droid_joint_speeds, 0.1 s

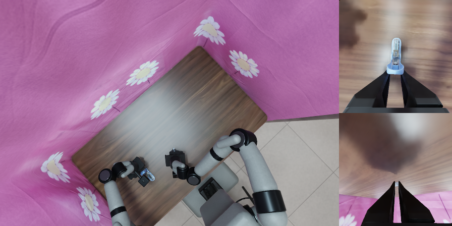R joints -63 23 -106 -113 -52 51 -74, 335 -23 42, 35 -25 -90, 59 81 0, 8. L joints -55 28 -65 -51 -20 -74 -78, 378 176 52, -43 -5 -90, -8 100 -1, 23. Camera 447 -86 1205, 5 -5 -100, -67 -75 0

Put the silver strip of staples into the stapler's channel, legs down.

[-0.06, -0.21, -0.17, -0.03, -0.16, 0.04, -0.09, 0.94, 0.00, 0.00, 0.00, 0.00, 0.00, 0.00, 0.00, 0.76]
